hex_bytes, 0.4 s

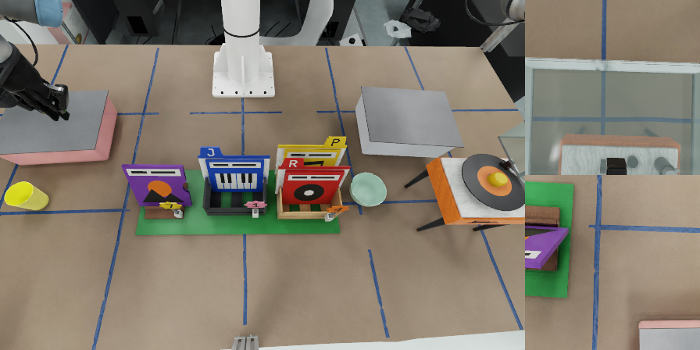R -482 502 388, -1 100 0, -100 -1 -7, 21. L 751 416 273, 1 100 0, 2 0 -100, 15. Camera 801, 4 91 42, 100 -4 0

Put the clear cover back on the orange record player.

80B7F58028048037EFC255A284A839800800800FF2
